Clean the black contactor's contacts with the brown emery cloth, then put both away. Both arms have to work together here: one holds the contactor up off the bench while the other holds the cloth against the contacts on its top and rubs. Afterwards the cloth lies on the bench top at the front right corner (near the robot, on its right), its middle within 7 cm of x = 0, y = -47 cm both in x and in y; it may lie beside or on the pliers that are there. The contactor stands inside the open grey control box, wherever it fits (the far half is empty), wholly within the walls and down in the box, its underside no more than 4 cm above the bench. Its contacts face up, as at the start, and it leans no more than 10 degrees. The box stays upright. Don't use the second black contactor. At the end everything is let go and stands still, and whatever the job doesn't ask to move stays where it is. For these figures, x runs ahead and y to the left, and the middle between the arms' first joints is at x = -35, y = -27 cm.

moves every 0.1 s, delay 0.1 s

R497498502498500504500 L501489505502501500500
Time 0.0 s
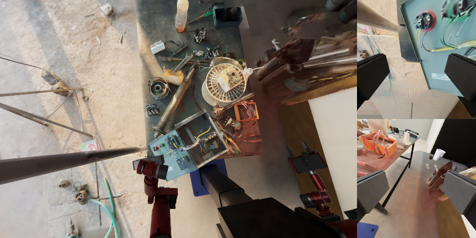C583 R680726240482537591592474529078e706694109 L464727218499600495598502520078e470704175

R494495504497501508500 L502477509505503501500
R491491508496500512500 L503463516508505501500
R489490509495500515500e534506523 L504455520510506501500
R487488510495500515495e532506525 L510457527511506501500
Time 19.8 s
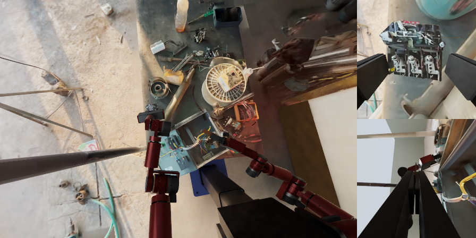C583 R545697254409500542501600501001e666713188 L461740294492592538598501518078e472676199

L500503501
L500502501
L500502501
hold
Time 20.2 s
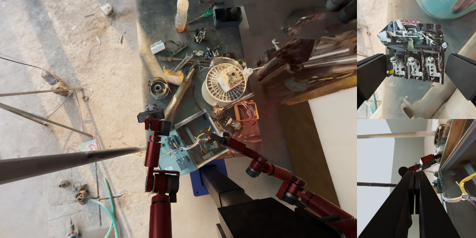C583 R545697254409500542501600501001e666713188 L460740294492592538598501519078e472675199

L500502500
L500502500
L500502501
L500502501
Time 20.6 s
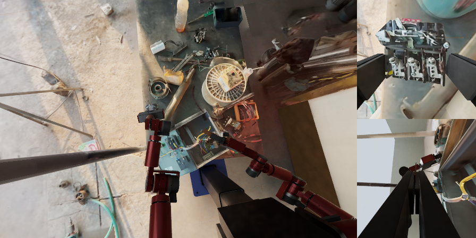C583 R545697254409500542501600501001e666713188 L460741294492592538598501518078e472674199

L500502501
L500503501
L500502501
L500502500
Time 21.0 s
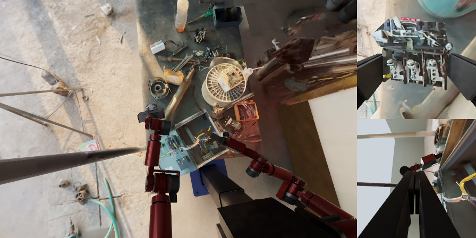C583 R545697254409500542501600501001e666713188 L460742295492592538598501518078e473673200

Le500503499
hold
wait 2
L500500500500500500460
L500500500500500500460
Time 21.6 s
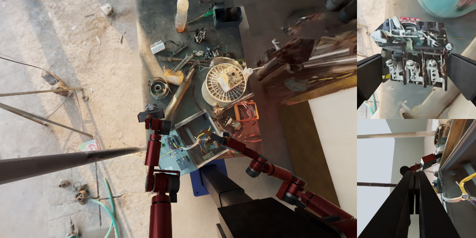C583 R545697254409500542501600501001e666713188 L460742295492592538598501518078e473673200

L500501500500500500460
hold
hold
hold
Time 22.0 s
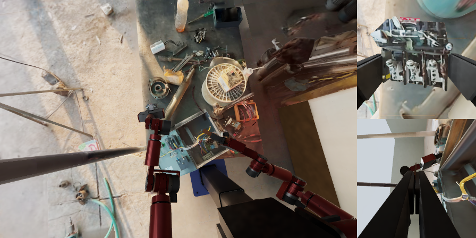C583 R545697254409500542501600501001e666713188 L460742295492592538598501518078e473673200

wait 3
L500497499
L500494499
L500490499
L500487499
L501482499
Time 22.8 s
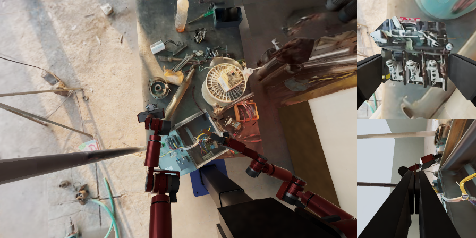C583 R545697254409500542501600501001e666713188 L461739294492592537598501518078e472674199

L502477498
L502471497501498500490
L502467496501496500490
L504465496501495500490
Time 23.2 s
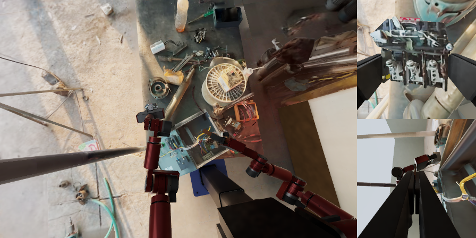C583 R545697254409500542501600501001e666713188 L461729292491592537598501520078e472675199

L504463495501494500490
L506462495501494500490
L507463495501493500490
L513465494501492500490
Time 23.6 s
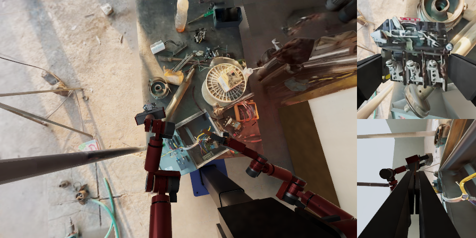C583 R545697254409500542501600501001e666713188 L463713289487592536595501531078e474673200

L518468492501492500490
L525476490501488500490
L531482489501484500490
L538491487500484500490
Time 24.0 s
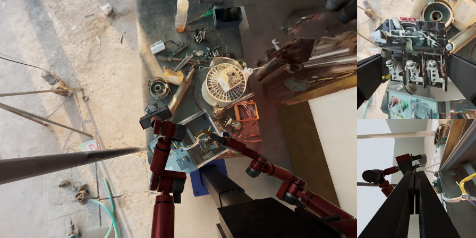C583 R545697254409500542501600501001e666713188 L471703285481592534589501546078e480672201

L542497486500484500490
L544499486500484500490
L544500485500484500490
L544501485500484500490
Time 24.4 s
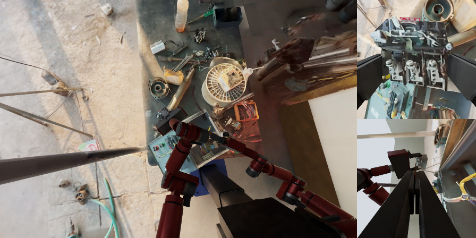C583 R545697254409500542501600501001e666713188 L489701277472592527571502570078e495672202

L544501485500484499490
L544500485500484499490
L543500485500484500490
L542499485500486500490
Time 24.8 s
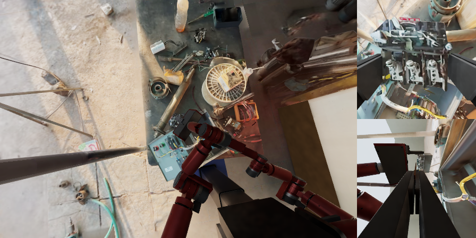C583 R545697254409500542501600501001e666713188 L505702271467592520553501584078e507669201

L540499485500487500490e520485499
L533499487500493500490e511491500
L524498490
L524500490
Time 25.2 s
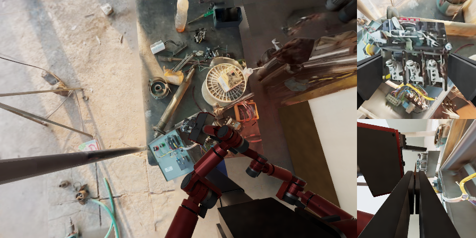C583 R545697254409500542501600501001e666713188 L520702265464592515540501591078e516664200

L524500490
L521500491e504498500
L519500492e500497502
L510498496
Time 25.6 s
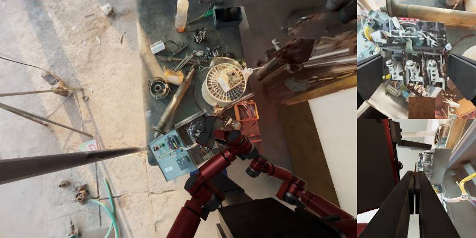C583 R545697254409500542501600501001e666713188 L529702261465592514541501591078e520664199

L507499497
L504499498
hold
hold
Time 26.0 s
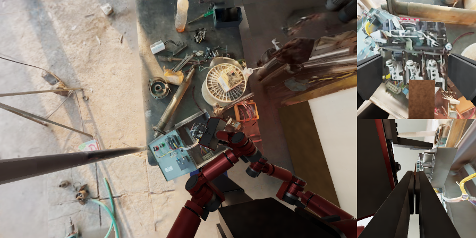C583 R545697254409500542501600501001e665713188 L532702260464592515541501591078e520663199

hold
R497504496
R494508493
R492508490
R491507488
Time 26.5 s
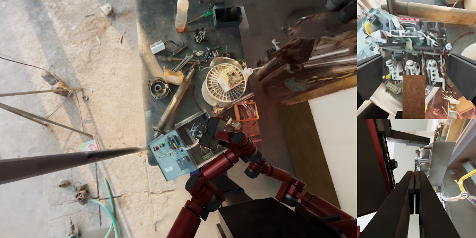C583 R544699252409500542501600501001e664713185 L532702260464592515541501591078e520663199

R494504490
R497502493
R500501502
R503501508
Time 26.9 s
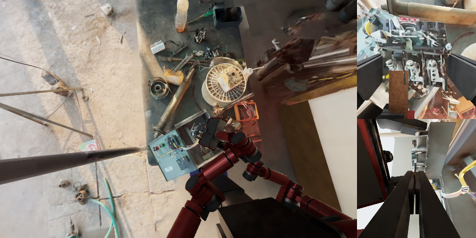C583 R542700249409500542501600501001e662713182 L532702260464592515541501591078e520663199

R507501515
R509501519
R508501517
R506500513
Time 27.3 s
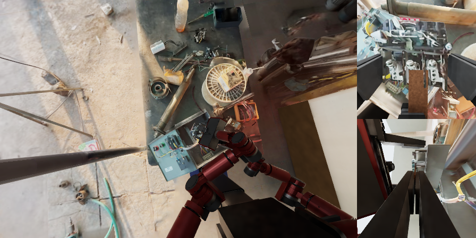C583 R544700254409500542500600501001e664713187 L532702260464592515541501591078e520663199

R501500503
R497501494
R493501485
R491500480
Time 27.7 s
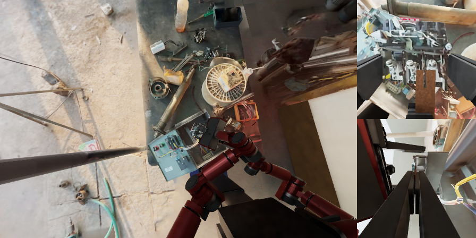C583 R545700255409500542501600501001e664713187 L532702260464592515541501591078e520663199

R492500483
R494501487
R499501498
R503500507
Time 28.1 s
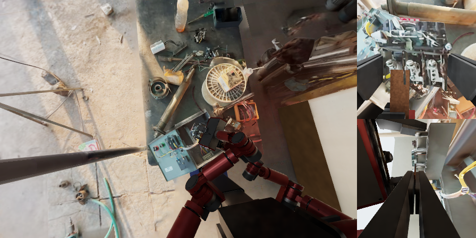C583 R542700249409500542501600501001e662713183 L532702260464592515541501591078e520663199

R507500515
R509501519
R508501517
R506501513
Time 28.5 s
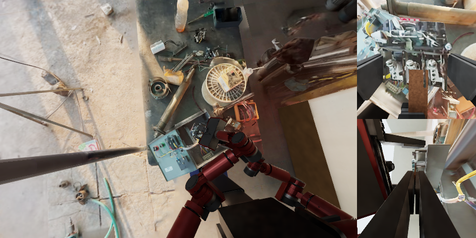C583 R544700254409500542500600501001e664713187 L532702260464592515541501591078e520663199

R501500502
R497501494
R493501485
R491500481
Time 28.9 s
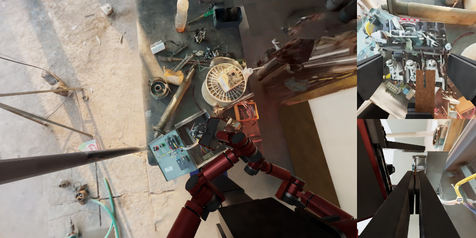C583 R544700254409500542501600501001e664713187 L532702260464592515541501591078e520663199

R493501483
R495501487
R499501498
R503500507
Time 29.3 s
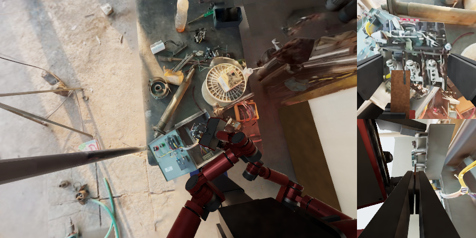C583 R542700249409500542501600501001e662713183 L532702260464592515541501591078e520663199

R507500515
R509501519
R507501517
R505500513
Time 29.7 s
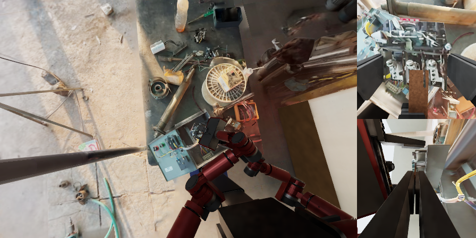C583 R545700255409500542500600501001e664713187 L532702260464592515541501591077e520663199

R501500502
R498501494
R494501485
R491501481
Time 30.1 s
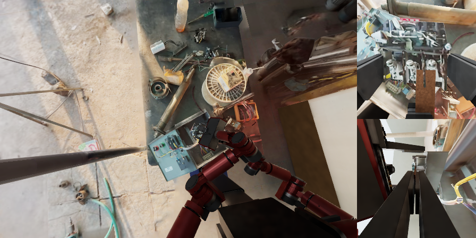C583 R545700254409500542501600501001e664713187 L532702260464592515541501591077e520663199

R492501483
R494500487
R499500498
R503501507
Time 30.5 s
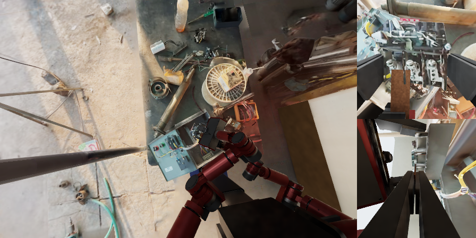C583 R542700249409500542501600501001e662713182 L532702260464592515541501591077e520663199

R507501515
R509500519
R508500517
R506501513
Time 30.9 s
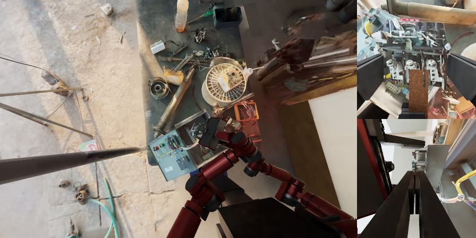C583 R545700254409500542500600501001e664713187 L532702260464592515541501591077e520663199

R503501507
R501501502
hold
hold
